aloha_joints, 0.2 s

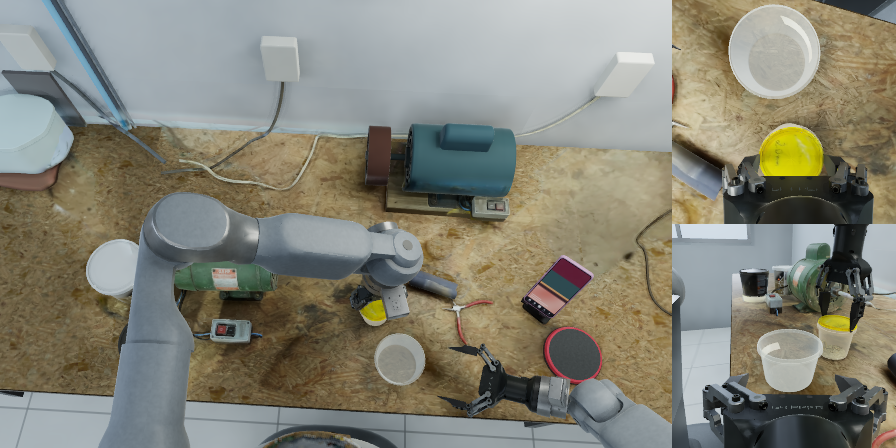R joints -83 4 -8 99 47 39 -41, 254 -232 76, 23 91 -34, 97 -25 0, 101. L joints 153 85 -94 -88 -9 9 66, 389 -89 75, 0 0 -100, -27 96 0, 75. Camera 59 -15 1202, 42 2 -91, 6 -100 0
[2.676, 1.486, -1.649, -1.537, -0.165, 0.154, 1.151, 0.74, -1.456, 0.076, -0.136, 1.728, 0.823, 0.687, -0.711, 0.99]

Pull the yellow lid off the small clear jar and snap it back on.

[2.663, 1.484, -1.660, -1.545, -0.172, 0.152, 1.159, 0.34, -1.458, 0.074, -0.136, 1.729, 0.825, 0.688, -0.710, 1.00]
